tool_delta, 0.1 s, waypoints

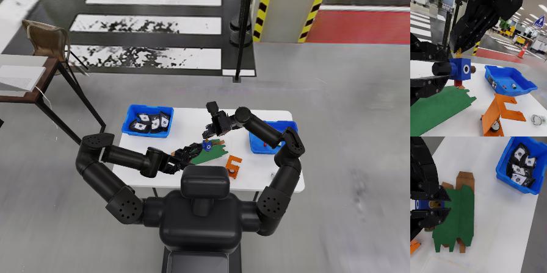R -1 1069 622, -31 92 23, 90 22 37, 12. L -42 1099 567, 64 42 65, 4 82 -57, 25. Camera 1323, -1 86 50, 100 1 0

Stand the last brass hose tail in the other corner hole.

R508500494500500500488 L500501500500501501475
